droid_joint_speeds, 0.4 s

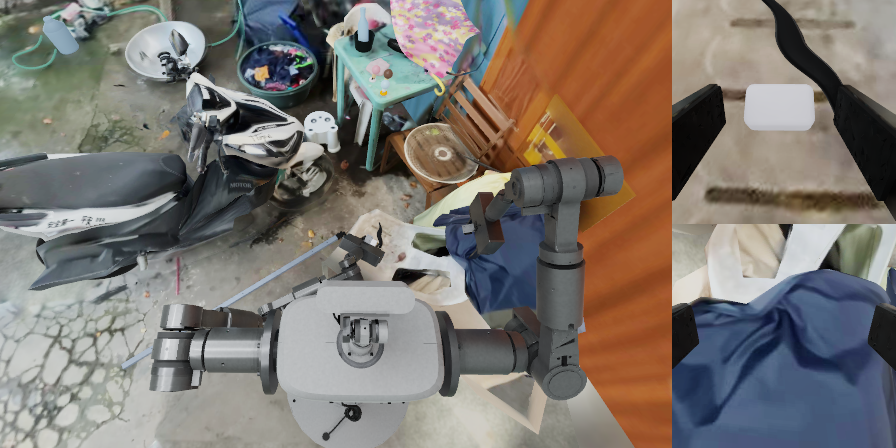R joints 46 100 -95 -108 -157 30 -107, 376 -391 793, -1 1 -100, 100 0 -1, 94. L joints -98 -112 152 -70 29 58 -41, 521 -95 482, 59 -35 -73, -51 -86 -1, 60. Camera -120 39 1843, 47 1 -88, 1 -100 -1

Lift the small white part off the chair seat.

[0.00, 0.00, 0.00, 0.00, 0.00, 0.00, 0.00, 0.00, -0.01, -0.01, -0.01, 0.05, 0.00, -0.03, -0.01, 0.36]
